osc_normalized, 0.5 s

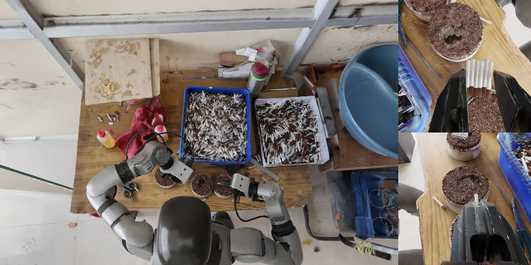R 183 -102 93, 23 84 -50, 96 -27 -1, 3. L 205 39 92, -32 -44 -84, -82 57 1, 25. Camera 35 -16 1032, 34 0 -94, 0 -100 0

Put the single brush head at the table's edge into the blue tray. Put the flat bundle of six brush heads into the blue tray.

[0.541, -0.102, 0.060, -0.038, -0.078, -0.232, 1.00, 0.547, -0.226, 0.070, -0.208, 0.049, 0.659, 0.43]
